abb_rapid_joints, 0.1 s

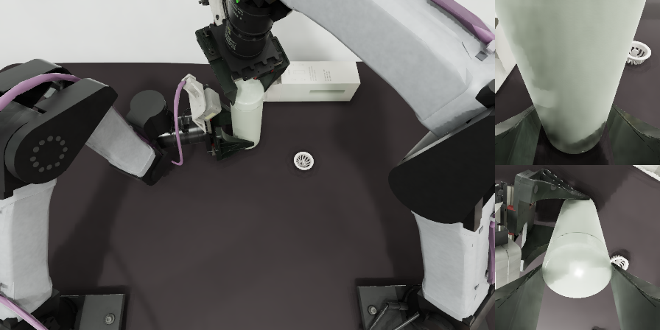R joints 40 130 135 -78 4 13, 357 -13 169, 26 13 -96, 44 -90 0, 60. L joints -26 136 50 84 54 0, 354 -14 36, 18 -98 -2, -98 -18 2, 60. Camera 54 0 549, 39 -3 -92, -3 -100 2
T_ROB_R: MoveAbsJ [39.9,130.1,134.5,-78.3,3.9,13.3], vmax, fine, tool0;
T_ROB_R: g_MoveTo 59.8;
T_ROB_L: MoveAbsJ [-25.7,135.5,49.6,83.8,54.0,0.5], vmax, fine, tool0;
T_ROB_L: g_MoveTo 60.2;

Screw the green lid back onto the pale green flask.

T_ROB_R: MoveAbsJ [40.5,130.4,135.0,-79.8,8.5,28.9], vmax, fine, tool0;
T_ROB_R: g_MoveTo 18.6;
T_ROB_L: MoveAbsJ [-25.8,135.6,49.5,84.3,53.8,0.5], vmax, fine, tool0;
T_ROB_L: g_MoveTo 19.1;
